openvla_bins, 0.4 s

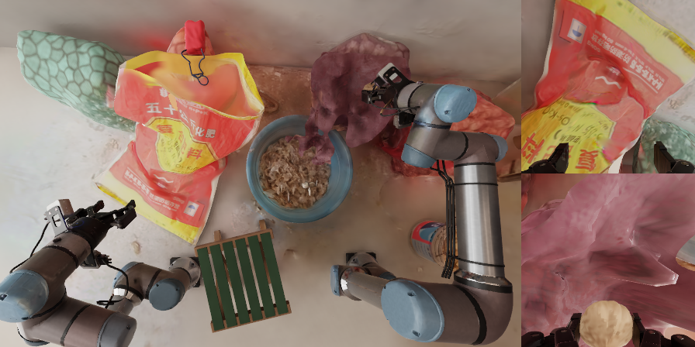R 381 -282 744, -14 -44 89, -97 25 -3, 54. L -423 86 647, -1 -44 90, -100 0 -1, 87. Camera 1095, 1 -5 -100

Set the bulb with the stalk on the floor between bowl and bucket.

128 128 128 128 128 128 39 128 128 128 128 128 128 254
